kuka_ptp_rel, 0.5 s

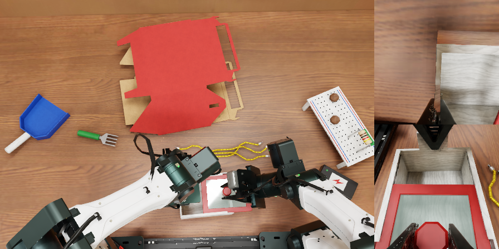R joints 16 72 17 -19 -55 -67, 137 -70 67, -5 83 -55, 100 4 -3, 22. L joints -55 87 49 -52 1 -58, 132 54 66, -2 -2 -100, 6 -100 1, 4. Camera 29 36 910, 33 -1 -94, -3 -100 0

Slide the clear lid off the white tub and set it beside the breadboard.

R: PTP_REL {A1 -11.18, A2 3.06, A3 5.82, A4 -19.87, A5 3.17, A6 -20.10}
R: GRIP(10.8)
L: PTP_REL {A1 0.01, A2 -0.68, A3 -0.48, A4 0.56, A5 0.19, A6 -0.24}
L: GRIP(0.0)
